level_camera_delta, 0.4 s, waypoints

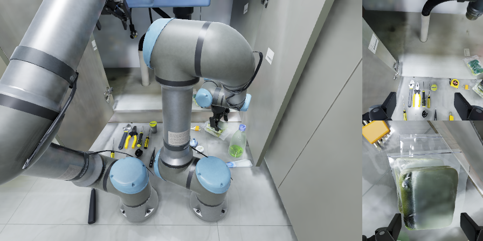R 215 686 750, 26 96 -6, 66 -13 74, 88. L -247 171 713, -2 88 48, 100 1 2, 88. Camera 739, -1 65 76, 100 2 0

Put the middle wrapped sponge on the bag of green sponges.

R500508500500499500460
